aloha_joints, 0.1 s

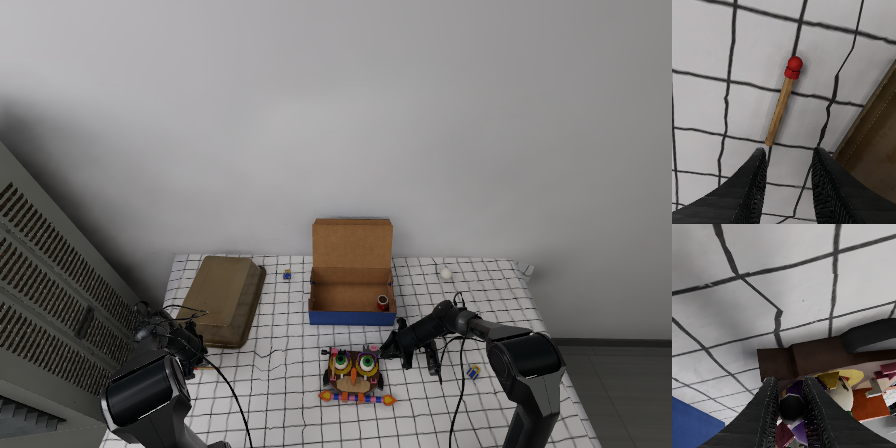R joints 13 110 -54 54 51 69, 280 -91 45, -10 63 -77, -98 5 18, 14. L joints 34 98 -52 -15 51 -63, 251 414 62, 6 -15 -99, 96 29 2, 25. Camera -67 48 936, 69 1 -73, 1 -100 0
[0.585, 1.711, -0.905, -0.270, 0.892, -1.107, 0.25, 0.233, 1.927, -0.950, 0.942, 0.884, 1.196, 0.14]

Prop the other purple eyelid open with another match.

[0.572, 1.715, -0.888, -0.259, 0.874, -1.109, 0.24, 0.233, 1.927, -0.950, 0.942, 0.884, 1.196, 0.08]
